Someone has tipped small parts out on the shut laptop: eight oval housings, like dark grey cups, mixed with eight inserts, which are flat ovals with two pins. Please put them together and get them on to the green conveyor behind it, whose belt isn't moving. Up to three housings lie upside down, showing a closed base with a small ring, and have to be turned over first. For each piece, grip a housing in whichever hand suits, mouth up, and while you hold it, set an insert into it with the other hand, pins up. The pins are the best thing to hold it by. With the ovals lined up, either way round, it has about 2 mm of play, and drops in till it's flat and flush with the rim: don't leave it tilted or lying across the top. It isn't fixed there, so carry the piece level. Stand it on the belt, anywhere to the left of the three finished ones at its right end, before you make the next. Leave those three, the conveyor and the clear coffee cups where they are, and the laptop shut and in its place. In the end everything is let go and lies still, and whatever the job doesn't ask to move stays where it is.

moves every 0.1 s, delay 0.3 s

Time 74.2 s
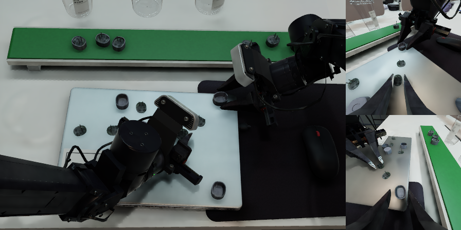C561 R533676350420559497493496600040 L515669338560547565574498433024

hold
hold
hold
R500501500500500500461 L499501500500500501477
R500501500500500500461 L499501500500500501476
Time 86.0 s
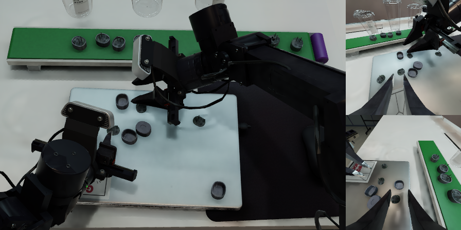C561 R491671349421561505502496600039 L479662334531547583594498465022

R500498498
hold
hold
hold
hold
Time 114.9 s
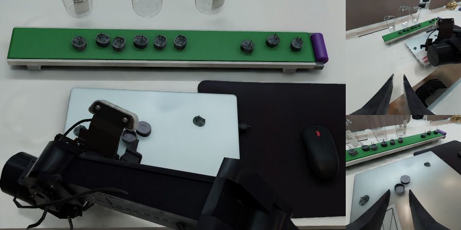C561 R484673334540557572589495454043 L424639306544554572585501448022

R500503502
R500502501
R501502501
R501502501
hold
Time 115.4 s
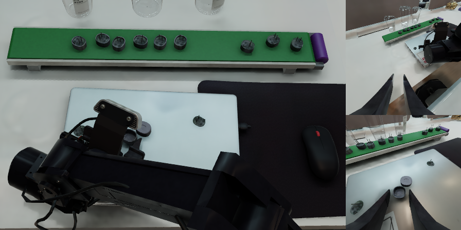C561 R485677336540557571588496453043 L424639306544554572585501448022

hold
hold
R500501500500500499460
R500501500500500499460
R500501500500500500472
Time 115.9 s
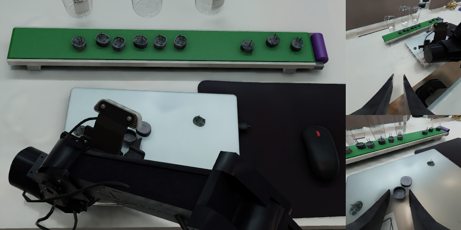C561 R485677336540557571588496454043 L424639306544554572585501448022

R500500500500500501474
R500501499499500500474
R500501499499500500474
R500494499 L508502503
R499487499 L517504506
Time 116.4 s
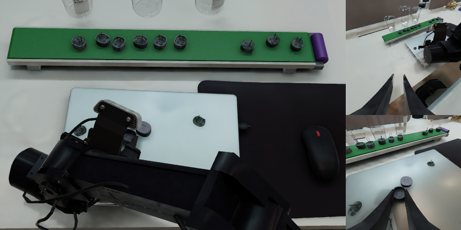C561 R485677337541556572589495454027 L424639306544554572585501448022

R507478498499494501490 L526508510
R515472496500489501490 L530510514499497499500
R523474496500480502490 L537511519500495498500
R528481494500474502490 L543512522501494498500
R533483493500467502490 L549511526502493499500
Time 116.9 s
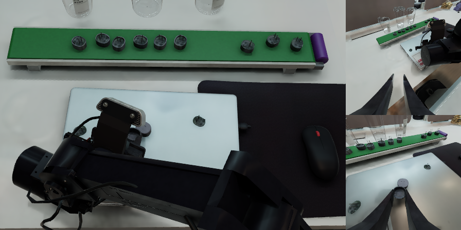C561 R488673335539557572590493458027 L434641307547553570583501444022

R536481494501462502490 L553511529503493498500
R540479492502457502490 L558510531504493498500
R542478490502454502490 L562509532505494497500
R542478488503452501490 L564506533506494496500
R541479485503451500490 L565503533507495496500
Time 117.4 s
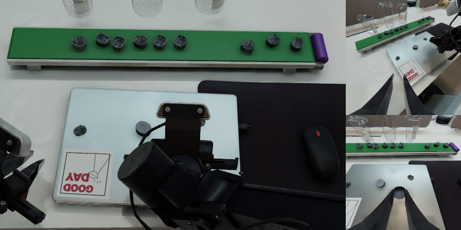C561 R509665328503560580600494501027 L460650316549555568582499442022

R537482482502453499490 L564503531507495496500
R534486479501455499490 L561505529506496496500
R527488480501461501490 L555505526505496496500
R522487482502466502490 L550504523504497497500
R512491486502475502490 L542503520504497498500
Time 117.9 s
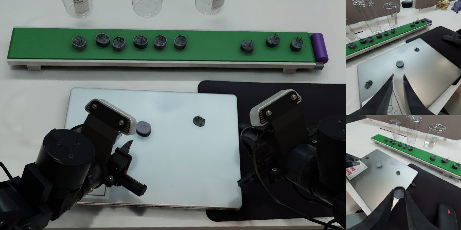C561 R537656322453561564580497560027 L493657329549552570582499443022

R505492489503482503490 L536504517503497498500
R498493494503490503490 L525502513503496498500
R496494497503494503490 L517500510503497499500
R495494499502497503490 L507497508502497499500
R495494500502497503490 L500496506502497499500
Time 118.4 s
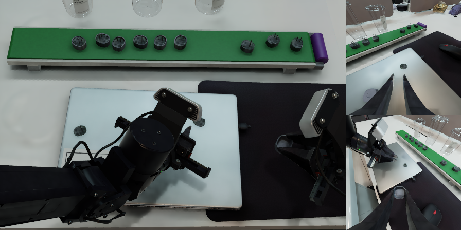C561 R549654316434561543553498585027 L515662338551549571582498443022

R495494500502498504490 L497497504502497500500
R495494500502498504490 L497497503502497500500
R497495501501499503490 L497497503502497500500
R498497500 L497497503502497500500
L498498503
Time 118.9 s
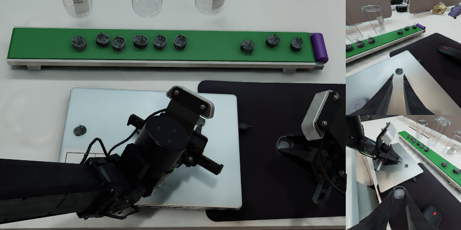C561 R549653316432560542550497586027 L519663339551548571582498443022

L499498501
hold
hold
hold
hold
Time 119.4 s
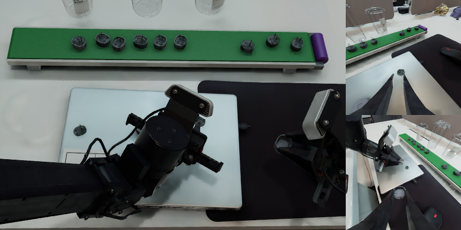C561 R548652316430559542550498587027 L518662340549547573583499445022

L502505504
L504509507
L507514512500501500500
L509515514
L508511511
L506507507
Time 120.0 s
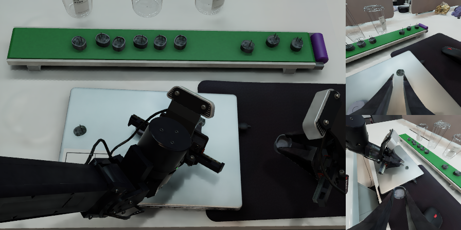C561 R548652316430558542550498587027 L519665341549547574584499445022

L505502504
L503502503
L502501502
L502500502
L502499502
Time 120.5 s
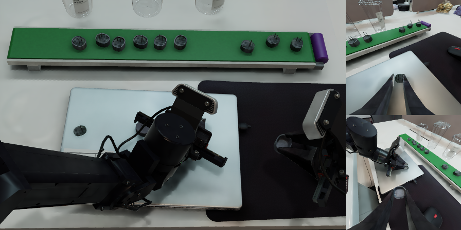C561 R548652316430558542550498587027 L521669345549547574584498445022

hold
hold
L501501500
L500501500500502500478
L500501500500501500478
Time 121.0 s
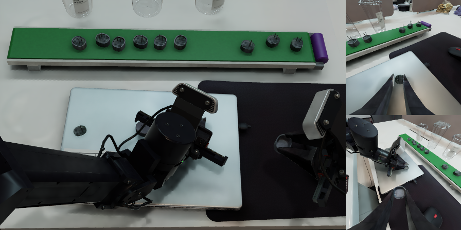C561 R548652316430558542550498587027 L522669346549546574584498445022

L500501500500501500490
hold
hold
hold
R488502502500496500490 L500494499
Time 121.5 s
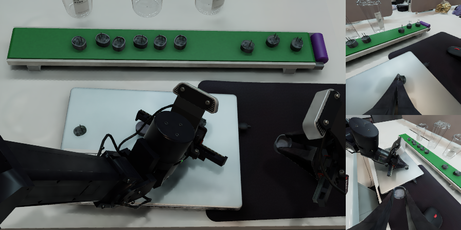C561 R548652316430558542550498587027 L522669346550546573583498444001

R476503504500493500490 L500487499
R460505507501490499490 L491476496499507500500
R450506510501488498490 L483465493500513500500
R439507513501485498490 L469466488501523500500
R433508515501484499490 L460473482500531502500
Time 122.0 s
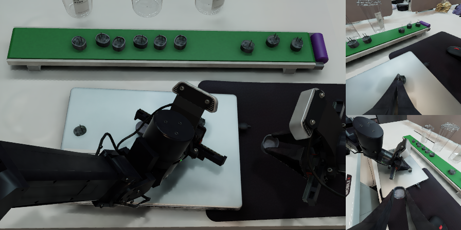C561 R541652316426558536543498590027 L521667345551547572582499443001

R432509515502484499490 L453475476500539502500
R433508515502485499490 L450473472501543502500
R443507513502487499490 L454476470501543502500
R452506511502489499490 L458480469500542502500
R471505508502494499490 L473486471500535501500
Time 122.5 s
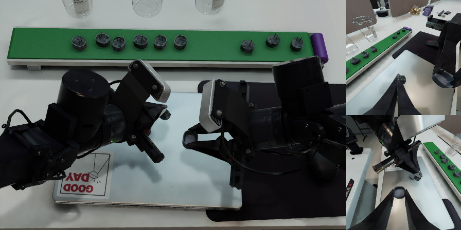C561 R511656319419557513514498599027 L503652339576547545552499414001

R485504505502497499490 L484492474499528500500
R496503505 L498501481498517500500
R499501504 L506503488498508499500
R500501503 L507501494499503498500
R500502503 L504499497
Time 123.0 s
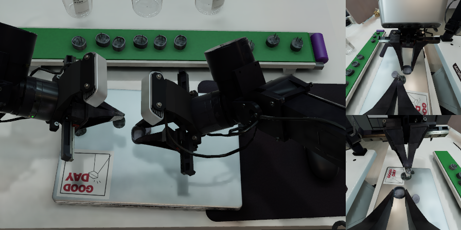C561 R494658321418557501500498600027 L488644330587549503503501400001

R501502502 L501499497
R501502503 L501498497
R501502502 L501498496
R501501502 L502499496
L501499497
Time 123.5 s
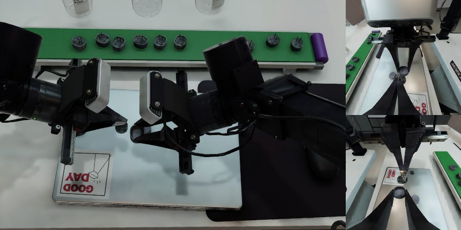C561 R494658322418557501500497600027 L490645328587549500499502400001

hold
hold
hold
hold
hold
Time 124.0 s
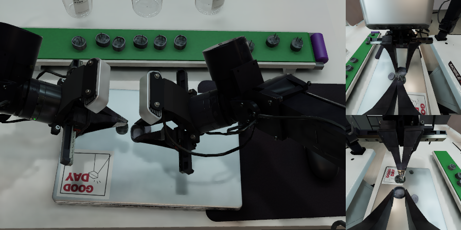C561 R494658322418558502500496600027 L490645328588547499498500400001

L505500501500500496500
L510500501500500492500
L514500501501501490500
L515499502501500489500
L514501502501500491500
L512501503501500493500
L507502502502500496500
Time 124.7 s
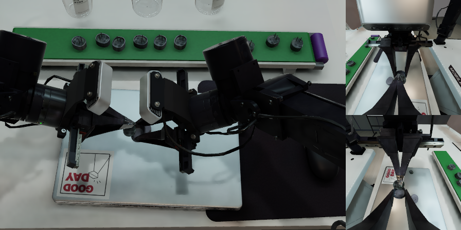C561 R494658322418558502500496600027 L493646327592539498498499400001

L504503502
L501503502
L500502501
L497501501
L494501501
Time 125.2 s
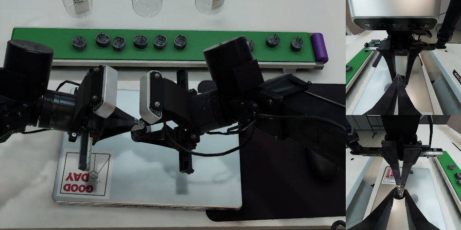C561 R494658322418558502500496600027 L497647328595532498498500400001

L494501500500500503500
L494501500501500506500
L497501501501499510500
L499502502501499512500
L501503503502499512500
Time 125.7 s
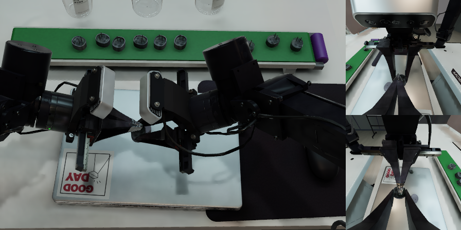C561 R494658322419558502500496600027 L495648327594533497497499400001

L502503502502499510500
L501503502502499506500
L500502502501499503500
L499502502
L499502502
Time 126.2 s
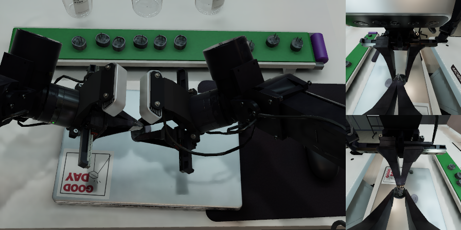C561 R494658322418558502500496600027 L496648328589546497497499400001

L499502502
L500502502
L499502502
L499501502
hold
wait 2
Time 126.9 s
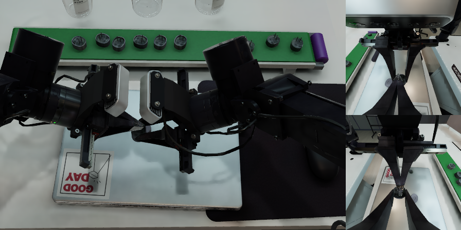C561 R494658322419558503500496600027 L496648328588547497498499400001

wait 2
L500500500501500500514
L500500500501500500510
L498498500500500500506
L497495499
L490488499
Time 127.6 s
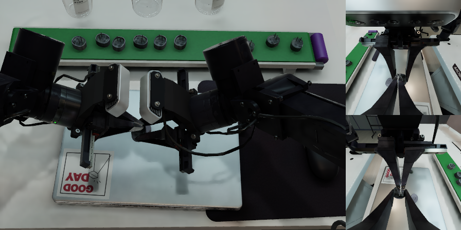C561 R494658323419558503500496600027 L496649328588548498498500400007

L484482499
R506502510500502499490 L484483499500495498500
R511503520500504499490 L487489498500489498500
R520505537500508499490 L497502502499478498518
R525507546499510499490 L504512508499470499518
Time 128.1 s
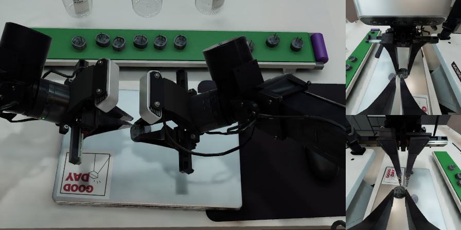C561 R494658322418557502500496600027 L491646329587550501501500400010

R531508556499512499490 L511518511499463499525
R534509561500513500490 L511518514500458498517
R536509564500514500490 L511518515500457497509
R536509566500515500490 L509516515500458497500
R534507563499514500490 L507514513500464497500
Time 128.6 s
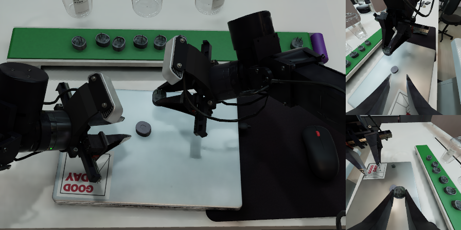C561 R503660343420558514514496599027 L490653330577553535541500409037

R532508559499514499490 L504513510500469497500
R527510547498512499490 L502506507500480497500
R523511539498510499490 L502500505501489496500
R515513524498507499490 L503496504501495496500
R510515513499505498490 L503497502501498497500
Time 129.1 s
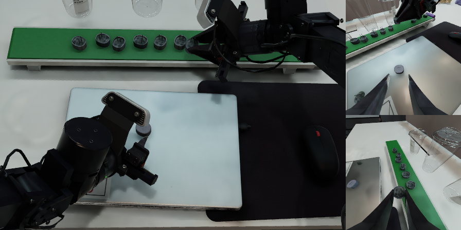C561 R517663373424556531534495594027 L493663334546555569583501444042

R504516505499503498490 L503496501
R503517503 L503496501
R503517502 L503497501
R503515502 L503497501
R503510502 L503498500
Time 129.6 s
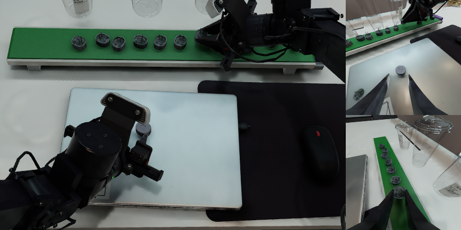C561 R521669381426557535540496592027 L493663335542554573587499450042

R502507503 L502498500
R502505503500502499517
R503504502500502499517
R503504502500502499514
R503503502
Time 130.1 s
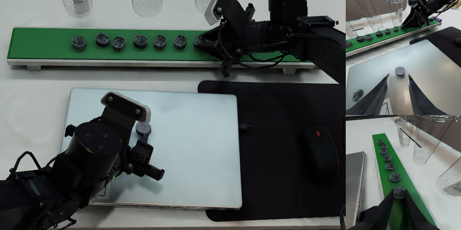C561 R521672381426557535540496591028 L494663335543553573587499451042

R503502502
R502502502
R502502501
hold
hold
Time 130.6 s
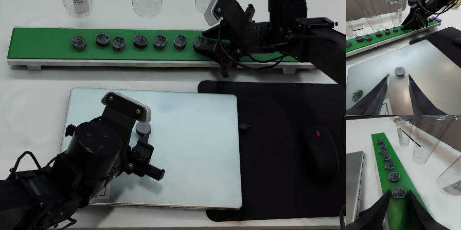C561 R521673381426557536541496591043 L494663335543553573587498450042

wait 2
R502494499
R504488498
R506480492
R505472488500498500500
R498475472500494500500
R490481456500491500500
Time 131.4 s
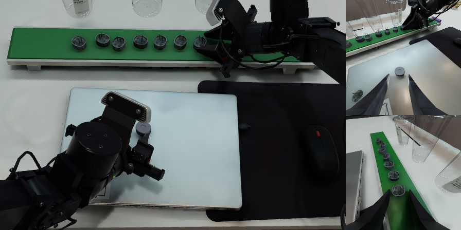C561 R522672380427558536542497591043 L494663335543553573587498450042

R480487440500487501500
R473489432500485501500
R471491428500484501500
R472491428500484501500
R476492434500485501500
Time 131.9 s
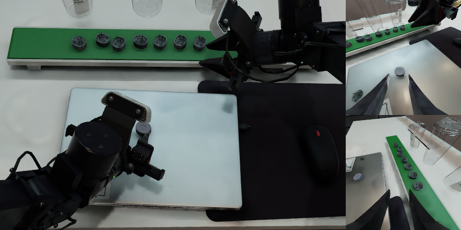C561 R521664363425560529534497594043 L494663335543553573587498450042

R479493440500486502500
R485495457500490502500
R489495470500493501500
R494496485500496501500
R497498493
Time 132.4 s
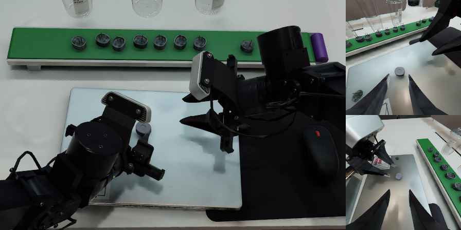C561 R512661332421560512513497599043 L494663335543553573587498450042

R499499497
R499499497
R499499497
R499499497
R499499497
R499499498
hold
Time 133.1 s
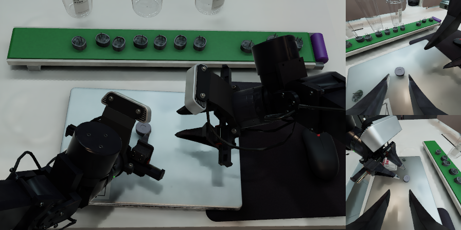C561 R510660327420559509509497600043 L494663335543553573587498450042

hold
hold
L502505503
L503510506
L506516510
L506518512
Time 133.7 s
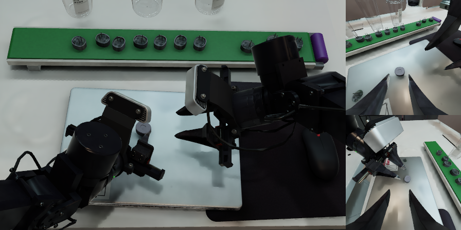C561 R510660327420559508508498600043 L494663335543553573587498450042

L506513509
L504508506
L503504504
L502503503
L501502502
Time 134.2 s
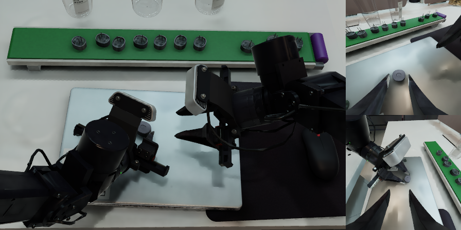C561 R510660327420559508508498600043 L496669339543553573587498451042

hold
L500502500
L500502500
hold
hold
L500502500500500500460
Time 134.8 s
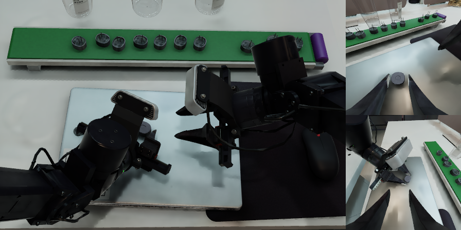C561 R510660327420559508508498600043 L497670340543553573587498450042

L500502500500500500460
L499501499500500500472
L499501499500500501474
L499501499499500501474
L499501499499500501474
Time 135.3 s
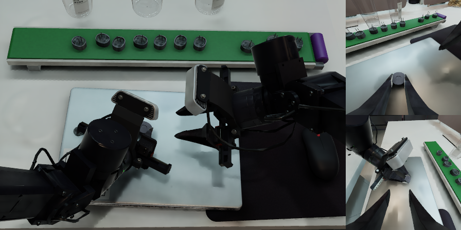C561 R510660327420559508508498600043 L497670341543552573587498450027

R499497500498503502500 L499495499
R499493500497505504500 L499488499
R498487502495509508500 L500477499
R497483503493512510500 L502467500501500498490
R497480504491515513500 L502467498497493485490
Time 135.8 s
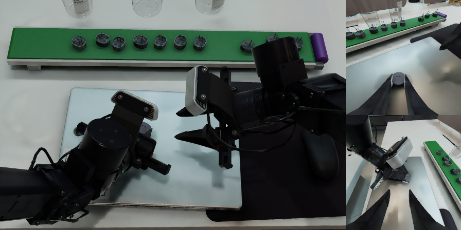C561 R510660326419558508510499600043 L496669340543554573587498450027

R496477504491517515500 L502472496492487473490
R495474504490518517500 L503473495485482459490
R495472506490518518500 L504469495482479450490
R497472507490518518500 L505465495480479445490
R498473508490518518500 L504464495478480443490
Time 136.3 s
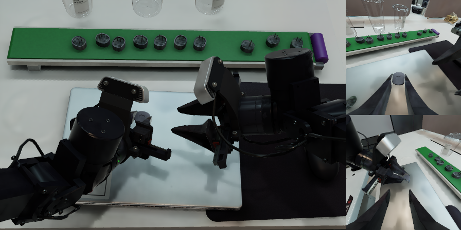C561 R507652325413545519528515595043 L496657339546549574589477460027

R498474508491517518500 L504466495476483442490
R498475508492516517500 L504467496474485442490
R499478508494514515500 L504471496472488442490
R500481508496512513500 L504474497471490442490
R501486507498509509500 L503481498470493443490
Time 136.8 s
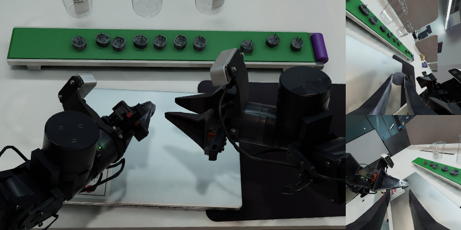C561 R502640324410526534542540582043 L496644336556530578544410503027

R502489507499506506500 L502485499469495443490
R502493506500504503500 L502489499468498445490
R502496506501504501500 L503491499468500446490
R502497506501504501500 L502491500478501461490
R503497505501503501500 L502491500487501476490
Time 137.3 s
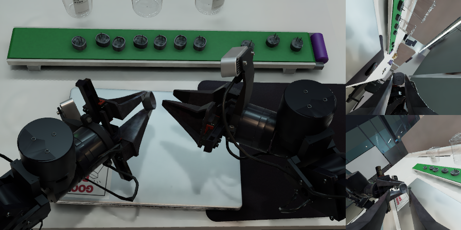C561 R500633325411516541544551574043 L497639335563513577460421546027

R502496505501503501500 L501492500495501488490
R502497504 L501495500498500494490
R501498503 L501497500
R501498501 L500497500
L500497500
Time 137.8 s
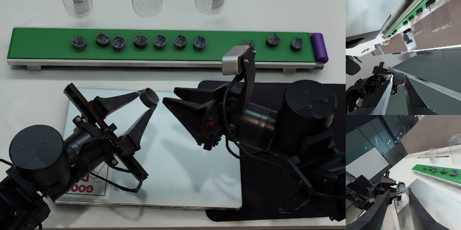C561 R500633326411516543545551573043 L498637335566504575433459562027

L500497500
L500497500
hold
hold
hold
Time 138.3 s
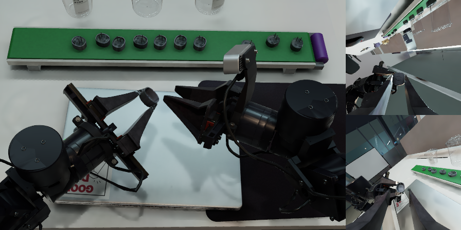C561 R501632327412515544545551573043 L498637335566503575432460562027

R496502501
R493503502
R488506502501499500500
R485506503
R485506503
R486505504
R490503503
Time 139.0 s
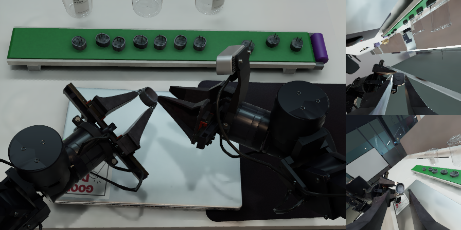C561 R498634327412515544545551573043 L497637335566503575432460562027

R494501502501499501500
R497500501
R498501500
R498501499
R498501499
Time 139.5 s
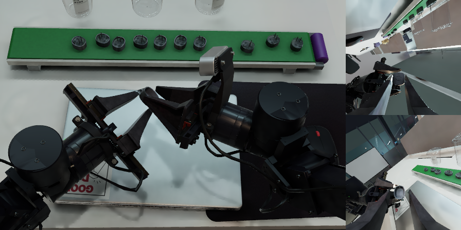C561 R493636328411514544545550574043 L498637335566503575432461562027

R498501498500499500460
R499502498500499500460
R499502499500499500472
R499502499500499500478
R499502499499499499478 L500500500500501500514
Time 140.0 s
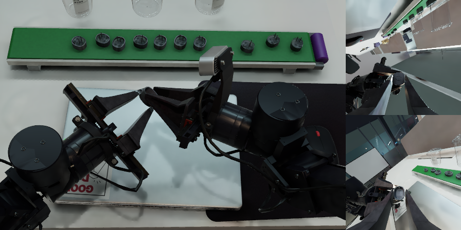C561 R493636329411514544545550574026 L497637335566503575432460562027

R499502499499500499478 L501500500500501500514
R499502498 L501500500500500500512
hold
L493501494
L486502488
